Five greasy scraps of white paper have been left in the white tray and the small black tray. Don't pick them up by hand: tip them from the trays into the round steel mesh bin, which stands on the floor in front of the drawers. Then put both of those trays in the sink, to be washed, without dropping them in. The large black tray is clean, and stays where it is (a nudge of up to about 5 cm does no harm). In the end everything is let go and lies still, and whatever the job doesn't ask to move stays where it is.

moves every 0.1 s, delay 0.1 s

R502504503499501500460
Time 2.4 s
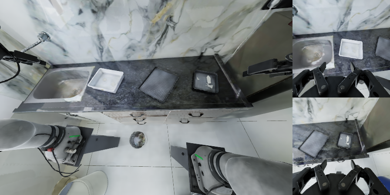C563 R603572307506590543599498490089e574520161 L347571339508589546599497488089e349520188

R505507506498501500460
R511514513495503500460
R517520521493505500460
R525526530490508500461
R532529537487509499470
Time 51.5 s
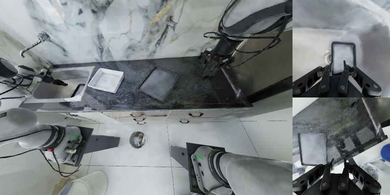C563 R584597342500600500586500450040e580492227 L253679387546588514589456487040e301555313

L571461491504502501500
L574467492505501501500
L575469492506500501500
L575468492506500502500
L573466492506499503500
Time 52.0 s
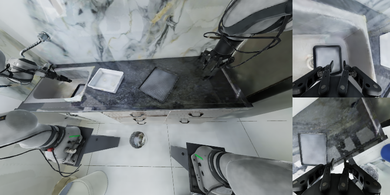C563 R584597342500600500586500450040e580492227 L280666388547587514588455481040e314532311

L572463492506499505500
L571460492506499505500
L571458490506499506500
L569456489506498506500
L568455488505497507500
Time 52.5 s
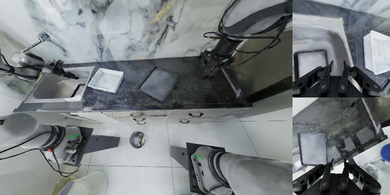C563 R584597342500600500586500450040e580492227 L310655387545588517588460475040e329515303

L568454488505496508500
L566460489504496508500
L565466491504496507500
L554481494504496506500
L544493498503495506500
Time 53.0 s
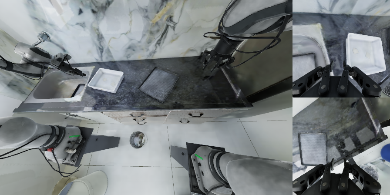C563 R584597342500600500586500450040e580492227 L339642384538591519590469471040e342502290

L527502502502495504500
L515506506502494503500
L503504509502494501500
L496501510502494500500
L494500511502494500500
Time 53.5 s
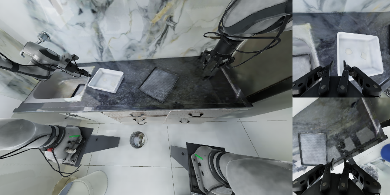C563 R584597342500600500586500450040e580492227 L351643381533592520592473470040e347500287

L493500512502495500500
L493500511502495500500
L494499511502495500500
L495500510501496500500
L496501508
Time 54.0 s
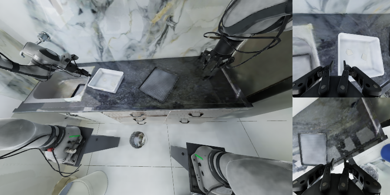C563 R584597342500600500586500450040e580492227 L351642382533592522593474473040e347500287

L497501507
L498501506
L500501504
L501501502
hold
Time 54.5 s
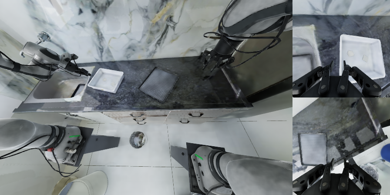C563 R584597342500600500586500450040e580492227 L350642384532592523593474474040e347501288

hold
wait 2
L503505502
L507510504501500499500
L509516506
L510520508
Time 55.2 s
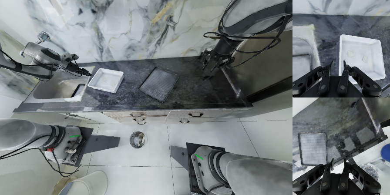C563 R584597342500600500586500450040e580492227 L350644385533592523593473476040e348502289

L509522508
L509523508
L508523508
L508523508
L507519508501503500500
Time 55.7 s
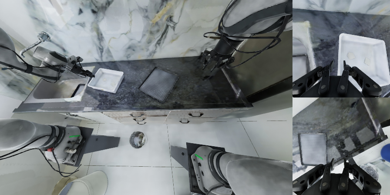C563 R584597342500600500586500450040e580492227 L354651386533592523593472477040e348505295

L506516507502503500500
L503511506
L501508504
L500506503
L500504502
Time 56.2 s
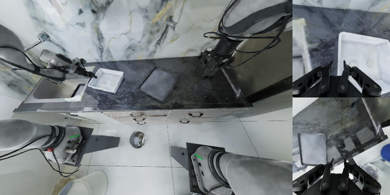C563 R584597342500600500586500450040e580492227 L355656388533592523593472476040e348508300

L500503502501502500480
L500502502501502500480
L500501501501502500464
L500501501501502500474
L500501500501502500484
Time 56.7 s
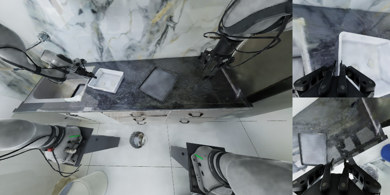C563 R584597342500600500586500450040e580492227 L355657388533592523593472476011e348509301

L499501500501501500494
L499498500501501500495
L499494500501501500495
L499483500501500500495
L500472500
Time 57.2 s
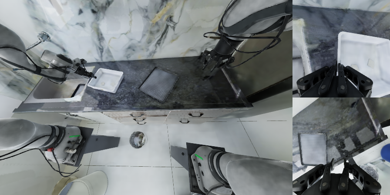C563 R584597342500600500586500450040e580492227 L355657388533591523593473474005e348509300

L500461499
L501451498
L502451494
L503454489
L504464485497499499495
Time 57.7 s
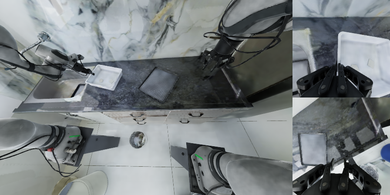C563 R584597342500600500586500450040e580492227 L354648392532591525593475473005e348506296

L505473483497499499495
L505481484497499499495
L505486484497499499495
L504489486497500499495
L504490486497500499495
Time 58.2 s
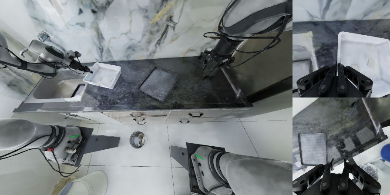C563 R584597342500600500586500450040e580492227 L354642392532591526593475473005e348503291

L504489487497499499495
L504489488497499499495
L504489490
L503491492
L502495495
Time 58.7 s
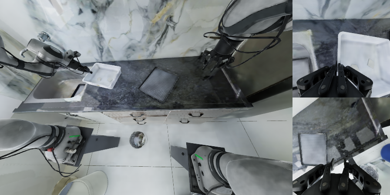C563 R584597342500600500586500450040e580492227 L355640389533591524593474474005e349502289

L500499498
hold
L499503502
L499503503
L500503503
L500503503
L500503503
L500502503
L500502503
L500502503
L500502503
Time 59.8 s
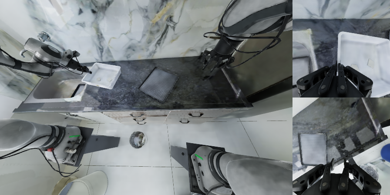C563 R584597342500600500586500450040e580492227 L355639387533591523593473474005e349500287

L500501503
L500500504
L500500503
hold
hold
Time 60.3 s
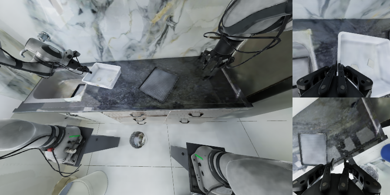C563 R584597342500600500586500450040e580492227 L355639388533591523593473474005e349501288

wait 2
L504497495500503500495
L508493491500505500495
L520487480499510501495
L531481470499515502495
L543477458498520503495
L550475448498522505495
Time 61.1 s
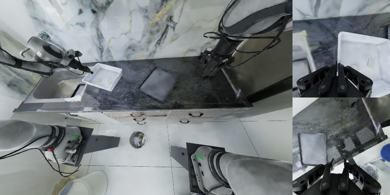C563 R584597342500600500586500450040e580492227 L361638386533592519590475465005e350500286

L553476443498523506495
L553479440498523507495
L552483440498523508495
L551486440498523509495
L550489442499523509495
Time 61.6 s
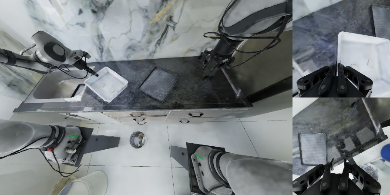C563 R584597342500600500586500450040e580492227 L382633371529596507577481439005e354496275

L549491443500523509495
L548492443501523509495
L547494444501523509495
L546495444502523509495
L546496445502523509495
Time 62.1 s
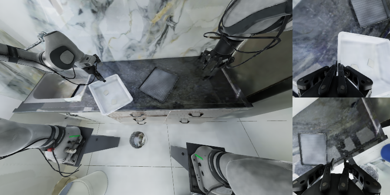C563 R584597342500600500586500450040e580492227 L404632353519598500556489418005e358494267

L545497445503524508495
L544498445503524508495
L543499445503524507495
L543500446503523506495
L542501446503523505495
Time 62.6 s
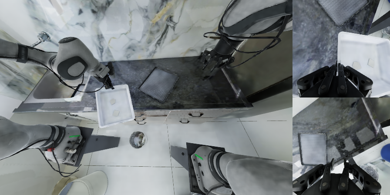C563 R584597342500600500586500450040e580492227 L425633335510600499528496404005e362493263

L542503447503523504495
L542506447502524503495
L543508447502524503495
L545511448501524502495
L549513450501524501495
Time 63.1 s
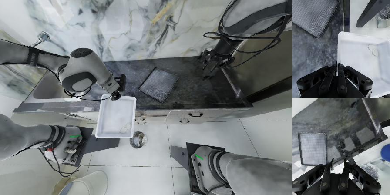C563 R584597342500600500586500450040e580492227 L442634315505600500497500400005e365494260

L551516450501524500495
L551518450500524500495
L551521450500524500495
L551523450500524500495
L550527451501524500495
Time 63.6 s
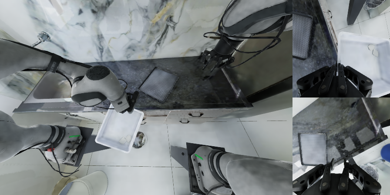C563 R584597342500600500586500450040e580492227 L460639296503600502465503406005e373497265

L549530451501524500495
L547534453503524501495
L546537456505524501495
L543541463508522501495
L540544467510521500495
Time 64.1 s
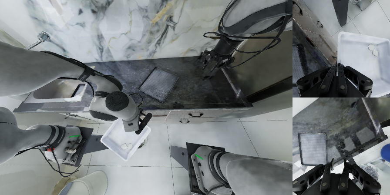C563 R584597342500600500586500450040e580492227 L476648278503600506437507422005e387504272

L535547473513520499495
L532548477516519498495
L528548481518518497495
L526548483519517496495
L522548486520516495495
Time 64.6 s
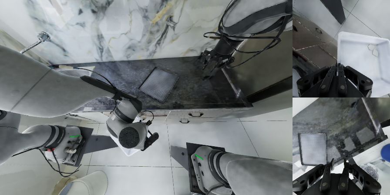C563 R584597342500600500586500450040e580492227 L486665269508597524420521443005e404516269

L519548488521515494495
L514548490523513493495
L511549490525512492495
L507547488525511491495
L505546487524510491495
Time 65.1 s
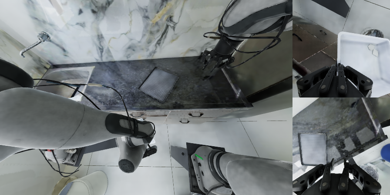C563 R584597342500600500586500450040e580492227 L491682264522585548415541467005e417529255

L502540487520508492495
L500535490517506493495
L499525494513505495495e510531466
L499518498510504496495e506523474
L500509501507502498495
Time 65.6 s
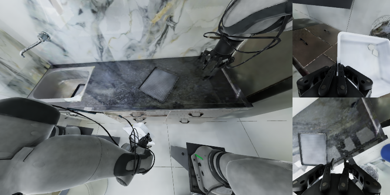C563 R584597342500600500586500450040e580492227 L491696258534570563418554485005e424542241

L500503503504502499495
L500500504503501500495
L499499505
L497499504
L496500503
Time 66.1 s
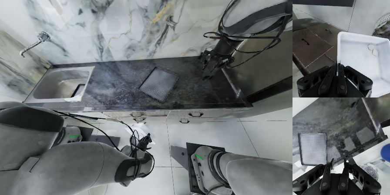C563 R584597342500600500586500450040e580492227 L492697258536567565419557487005e425546237

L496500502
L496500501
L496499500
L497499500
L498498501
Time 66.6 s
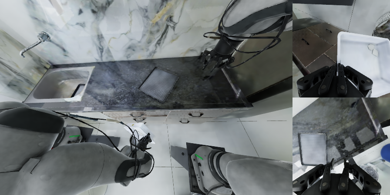C563 R584597342500600500586500450040e580492227 L491698259537566566419557488005e425546237

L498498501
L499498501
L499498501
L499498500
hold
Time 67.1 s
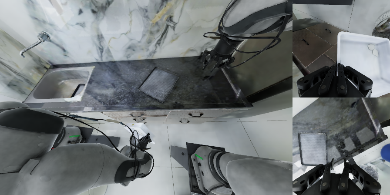C563 R584597342500600500586500450040e580492227 L491698259537566566418557489005e425546237

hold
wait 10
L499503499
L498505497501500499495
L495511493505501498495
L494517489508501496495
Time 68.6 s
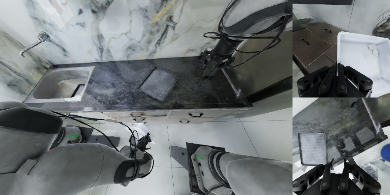C563 R584597342500600500586500450040e580492227 L490697259537565566418556489005e425546236

L491524483511502494495
L489532477513502491495
L488535472514501490495
L489536469514501489495
L489534467514500489495
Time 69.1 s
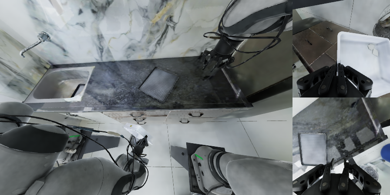C563 R584597342500600500586500450040e580492227 L485702253542554573421561500005e425554227

L490531467513500489495
L490527467513500489495
L490525467513500489495
L488522467514500489495
L487520467514500489495
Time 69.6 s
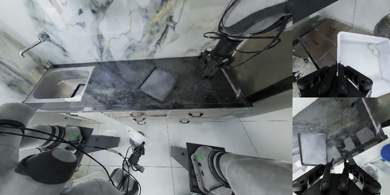C563 R584597342500600500586500450040e580492227 L479708241548537580427567513005e422569213

L485519467514500488495
L484517467514500488495
L485515469513500489495
L485513472513500490495
L488512478511500491495
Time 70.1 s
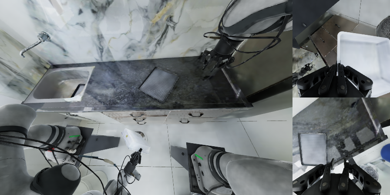C563 R584597342500600500586500450040e580492227 L473710228552518583435571526005e414584202

L490510482510499492495
L492510489508499494495
L494509493506498495495
L496508497504498497495
L497508500503498497495
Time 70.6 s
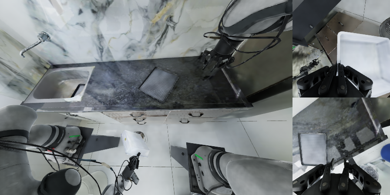C563 R584597342500600500586500450040e580492227 L470711222554507584439572533005e408594197

L498507501502499498495
L497507502502499498495
L497507502502499498495
L497507502502499498495
L497507501
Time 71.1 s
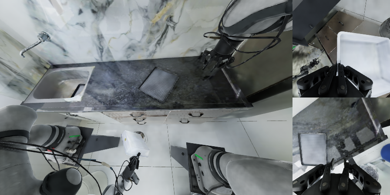C563 R584597342500600500586500450040e580492227 L470711222554506584440572533005e407596197

L498505499
L500502498
L501500498
L502498498
L502498500
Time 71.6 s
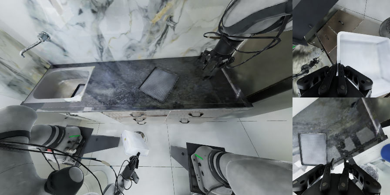C563 R584597342500600500586500450040e580492227 L469713222553504584441573534005e406600197

L501498501
L500499501
L500499502
L500499502
L500499502
L500499502
L500499502
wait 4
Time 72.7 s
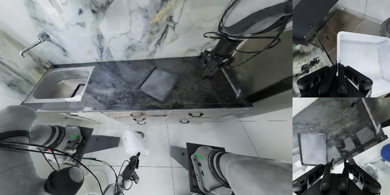C563 R584597342500600500586500450040e580492227 L470713222553503585441573534005e406600197

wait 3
L500493502498497501495
L499488506497493502495
L497474515494485504495
L496462522491478506495
L494449529487472508495
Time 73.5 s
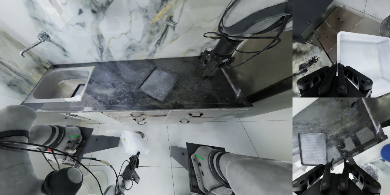C563 R584597342500600500586500450040e580492227 L469709224547505588438573529005e408594199

L492439533485469509495
L489433536484468509495
L486431538483469509495
L483432539482470509495
L480432539482471508495
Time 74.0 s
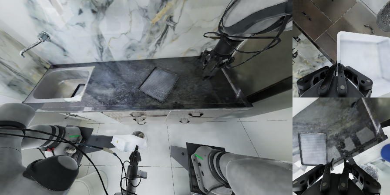C563 R584597342500600500586500450040e580492227 L467686237507522597428569490005e420568212

L478433540481472507495e500413558
L478433540481473506495e491416558
L476434541481473505495
L475435542480473504495
L473438544480473503495
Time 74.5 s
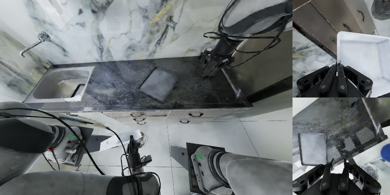C563 R584597342500600500586500450040e580492227 L459661255467539586435557450005e421539233

L473440546479473502495
L470444548479473500495
L469447550479473499495
L465453552479474497495
L464458554480474496495
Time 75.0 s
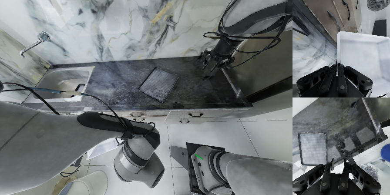C563 R584597342500600500586500450040e580492227 L446639275437553556460539417005e409518253

L460466557480474494495
L458471559481473493495
L454477561482473492495
L453481562483474491495
L450486562485474489495
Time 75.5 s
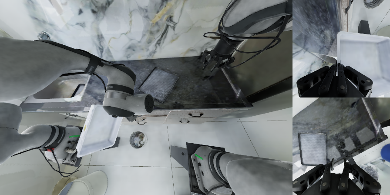C563 R584597342500600500586500450040e580492227 L427626298425564516496519402005e391505265

L448489562487474488495
L445493561489474487495
L443495560490475487495
L441498559492475486495
L439499559494475486495
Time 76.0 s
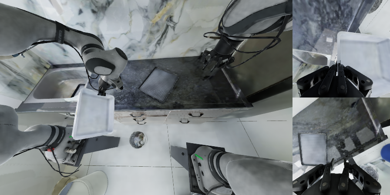C563 R584597342500600500586500450040e580492227 L401623321434571478533501406005e377500274

L436500557497475485495
L434500556498475485495
L430499554501476485495
L428498552503476485495
L425497550505476486495
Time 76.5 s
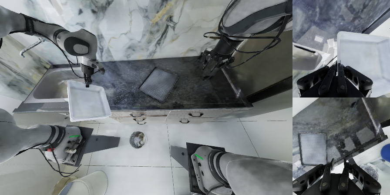C563 R584597342500600500586500450040e580492227 L371624338459578454563488423005e365499280

L423495549507476486495
L421494548509476487495
L418493548510476488495
L415493547512477489495
L412495547513477490495
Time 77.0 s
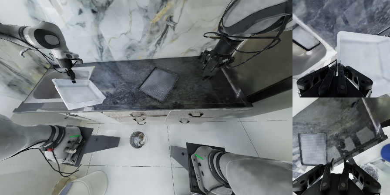C563 R584597342500600500586500450040e580492227 L339624349490586451582479447005e354499283

L409498546514478491495
L407501545514478492495e471515528
L404504544515478493495e470518531
L402507543516479494495
L401511542517479495495
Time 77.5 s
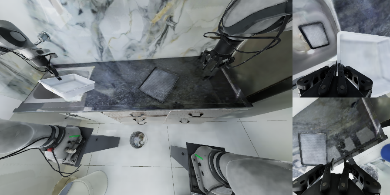C563 R584597342500600500586500450040e580492227 L305624357517593469592473472005e342501287

L400515540517480496495
L400522539517481498495
L400529538517481499495
L404542538518482500495
L408554538518483501495
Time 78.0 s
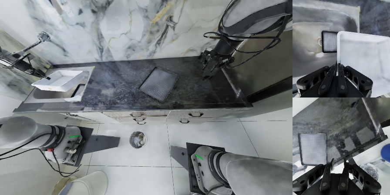C563 R584597342500600500586500450040e580492227 L271629364530595499595470493005e329508294

L420572537517485502495
L430585537515486502495
L446598536513489503495
L457605535511491503495
L469607532509494503495e454578526
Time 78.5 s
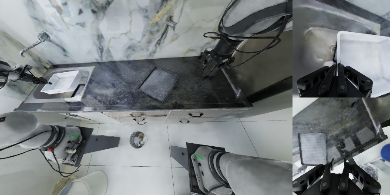C563 R584597342500600500586500450040e580492227 L246655370526593525595471508005e314524304

L477606529507496503495e457580521
L482591526506498502495
L485577524505499502495
L486556523504500501495
L488541523504500501495
